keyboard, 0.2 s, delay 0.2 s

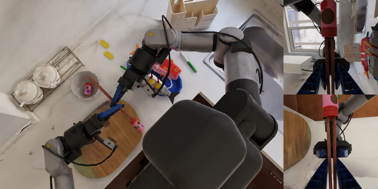R -106 830 138, -54 17 -83, -13 -98 -12, 17. L -80 826 130, 83 -17 53, 12 98 12, 35. Camera 1240, 0 98 21, 100 0 0

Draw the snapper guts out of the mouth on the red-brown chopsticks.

R> x7 L> a7 f1 s5 z18
